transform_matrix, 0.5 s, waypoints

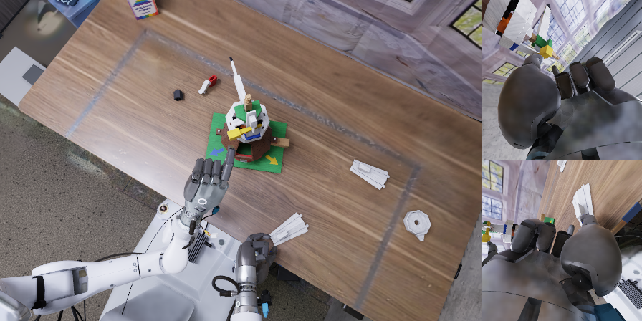R 331 -225 43, 76 -46 -46, -51 -86 0, 24, tips -36 -149 236, -34 -180 237, -13 -152 139, 9 -147 136, 26 -157 126. L 472 -21 249, 99 16 1, -1 0 100, 26, tips -35 141 237, -35 175 237, -12 143 142, 9 141 144, 23 151 131. Camera 318 -134 956, 20 11 -97, 48 -88 0
right matrix: 0.395 -0.515 0.761 0.331 -0.233 -0.857 -0.459 -0.225 0.889 0.004 -0.458 0.043; gripper: 0.024; thumb: -0.036 -0.149 0.236; index: -0.034 -0.180 0.237; middle: -0.013 -0.152 0.139; ring: 0.009 -0.147 0.136; little: 0.026 -0.157 0.126
left matrix: -0.162 -0.012 0.987 0.472 0.987 -0.004 0.162 -0.021 0.001 1.000 0.013 0.249; gripper: 0.026; thumb: -0.035 0.141 0.237; index: -0.035 0.175 0.237; middle: -0.012 0.143 0.142; ring: 0.009 0.141 0.144; little: 0.023 0.151 0.131

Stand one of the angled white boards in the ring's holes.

right matrix: 0.391 -0.517 0.762 0.371 -0.233 -0.856 -0.461 -0.246 0.890 0.002 -0.455 0.022; gripper: 0.027; thumb: -0.035 -0.150 0.236
left matrix: -0.162 -0.012 0.987 0.472 0.987 -0.004 0.162 -0.021 0.002 1.000 0.013 0.249; gripper: 0.029; index: -0.034 0.174 0.236; middle: -0.012 0.144 0.142
